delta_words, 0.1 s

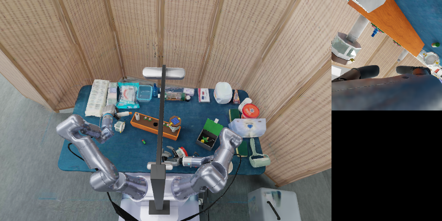R 30 1209 455, -30 11 95, -74 60 -30, 28, tips -11 100 117, -23 130 134, -28 82 85, -45 82 78, -63 85 73. L -278 1134 647, 49 86 16, -36 3 93, 25, tips -5 93 119, 14 120 146, 16 84 79, 34 89 74, 51 88 66. Camera 1331, 2 85 52, 100 -3 0

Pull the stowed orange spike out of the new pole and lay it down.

R right 0 tipaway 0 open 4t500500500i500500500 L right 29 up 1 away 6 tipnear 1 cw 3 tipleft 2 close 25i500499500
